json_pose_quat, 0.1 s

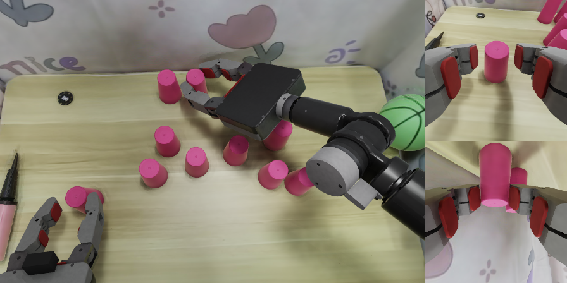R 631 15 70, 54 60 -59, -74 67 0, 44. L 346 263 86, 81 5 -59, 7 -100 0, 66. Camera 274 4 707, 30 -4 -95, -3 -100 3
{"right": {"position": [0.631, 0.015, 0.070], "rotation": [0.414, -0.362, 0.814, 0.186], "gripper": 0.044}, "left": {"position": [0.346, 0.263, 0.086], "rotation": [0.014, -0.890, -0.031, -0.455], "gripper": 0.066}}

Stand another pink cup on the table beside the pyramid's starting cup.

{"right": {"position": [0.630, 0.016, 0.068], "rotation": [0.414, -0.362, 0.814, 0.187], "gripper": 0.043}, "left": {"position": [0.356, 0.265, 0.072], "rotation": [0.013, -0.890, -0.030, -0.455]}}
